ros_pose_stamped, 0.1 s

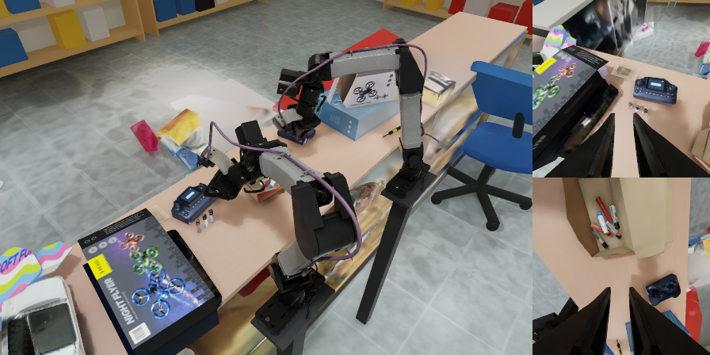R 314 -86 164, 18 5 -98, 94 -30 16, 23. L 296 300 196, 67 41 -62, 45 -89 -10, 23. Camera -289 714 857, 51 -55 -66, -73 -68 0
right_pose: {position: {x: 0.3143, y: -0.0861, z: 0.1642}, orientation: {x: 0.801, y: 0.591, z: 0.090, w: 0.034}}
right_gripper: {position: 0.0230}
left_pose: {position: {x: 0.2961, y: 0.2995, z: 0.1958}, orientation: {x: -0.882, y: -0.185, z: -0.409, w: 0.144}}
left_gripper: {position: 0.0232}

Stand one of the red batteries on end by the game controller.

right_pose: {position: {x: 0.3189, y: -0.0506, z: 0.1441}, orientation: {x: 0.752, y: 0.654, z: 0.067, w: 0.042}}
right_gripper: {position: 0.0231}
left_pose: {position: {x: 0.2874, y: 0.3098, z: 0.2324}, orientation: {x: -0.914, y: -0.126, z: -0.372, w: 0.103}}
left_gripper: {position: 0.0226}
